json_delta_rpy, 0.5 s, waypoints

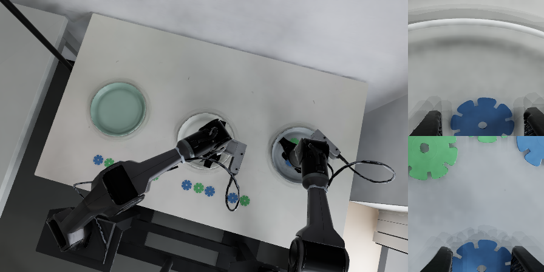R 374 -263 38, -2 0 -100, -50 -87 1, 32. L 346 -21 20, 0 0 -100, -100 5 0, 43. Camera 224 -37 986, 15 6 -99, 29 -96 -1

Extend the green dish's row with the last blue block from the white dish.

{"right": {"position": {"x": 2.2, "y": 0.9, "z": 17.8}, "rotation": {"roll": 0.2, "pitch": -0.8, "yaw": 0.2}, "grip": 0.27}, "left": {"position": {"x": -0.8, "y": 1.9, "z": -11.2}, "rotation": {"roll": 1.2, "pitch": 0.9, "yaw": 0.5}}}
